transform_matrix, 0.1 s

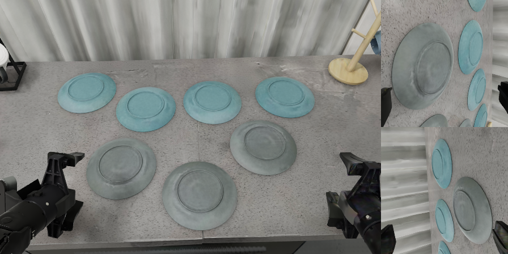R 271 -312 155, 91 -5 -41, -41 1 -91, 98. L 304 219 125, 77 -18 -61, 59 -14 79, 97. Camera 13 -5 657, 62 -2 -78, -3 -100 0
right matrix: -0.049 -0.406 0.912 0.271 -0.999 0.005 -0.052 -0.312 0.016 -0.914 -0.406 0.155; gripper: 0.098
left matrix: 0.231 0.591 0.773 0.304 0.973 -0.142 -0.182 0.219 0.002 0.794 -0.608 0.125; gripper: 0.097

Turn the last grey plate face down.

right matrix: -0.049 -0.407 0.912 0.271 -0.999 0.005 -0.052 -0.312 0.017 -0.913 -0.407 0.155
left matrix: 0.102 0.526 0.845 0.289 0.995 -0.060 -0.082 0.263 0.007 0.849 -0.529 0.140; gripper: 0.098
